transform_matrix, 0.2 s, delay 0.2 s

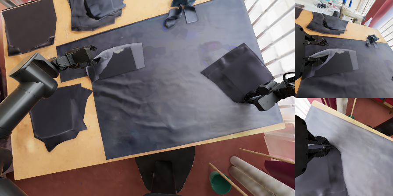R 390 -421 17, -11 17 -98, 82 57 1, 9. L 611 352 113, 51 -27 -82, -86 -24 -45, 36. Camera 303 3 815, 11 11 -99, 2 -99 -11
right matrix: -0.561 0.820 -0.110 0.390 0.802 0.572 0.171 -0.421 0.203 0.007 -0.979 0.017; gripper: 0.009
left matrix: 0.073 -0.858 0.508 0.611 -0.931 -0.241 -0.273 0.352 0.357 -0.453 -0.817 0.113; gripper: 0.036

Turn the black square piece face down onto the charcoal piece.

right matrix: -0.562 0.819 -0.119 0.383 0.801 0.574 0.170 -0.413 0.207 0.000 -0.978 0.037; gripper: 0.000
left matrix: 0.073 -0.858 0.508 0.611 -0.931 -0.241 -0.274 0.352 0.357 -0.453 -0.817 0.113
